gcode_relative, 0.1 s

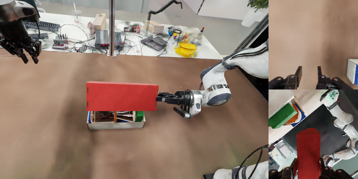R 371 -211 209, -1 100 5, -78 -4 62, 47. L 496 350 310, 0 1 -100, 1 -100 -1, 35. Camera 3 2 717, 63 -16 -76, -9 -99 13

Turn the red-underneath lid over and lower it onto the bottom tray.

T1 G91 G1 X0.0 Y1.7 Z-4.7 A-0.1 B4.1 C0.1 S7.2
T2 G91 G1 X0.0 Y0.0 Z0.0 A0.0 B0.0 C0.0 S35.0
